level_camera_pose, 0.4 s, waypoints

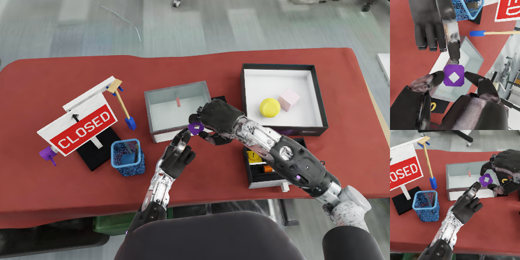R 0 592 316, -54 76 36, -59 -65 48, 32, tips 19 9 142, 21 67 146, 4 36 88, -12 31 84, -31 31 83. L -27 605 306, 42 -66 62, -8 65 75, 24, tips 14 20 140, 13 68 145, 15 37 84, 30 31 80, 47 27 75. Camera 766, -1 89 46, 100 1 0
R500648329446576536441435548032t500500500i500500500m500500500r500500500l500500500 L493651326542434562492565575024t500500500i500500500m500500500r500500500l500500500

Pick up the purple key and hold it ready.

R500648329446576536441435548021 L493651326542434562492566575000t500510498i499489496
